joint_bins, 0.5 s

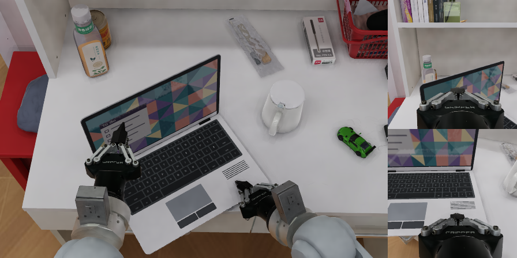R joints -72 60 1 110 28 -39 9, 470 -94 18, 70 34 -63, 43 -90 0, 0. L joints 80 -69 -10 -127 -23 30 -29, 511 125 213, 96 -11 -25, -12 -99 1, 0. Camera 55 26 960, 51 -3 -86, -6 -100 0

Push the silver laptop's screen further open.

136 116 115 128 147 135 143 0 108 137 124 145 110 127 130 0
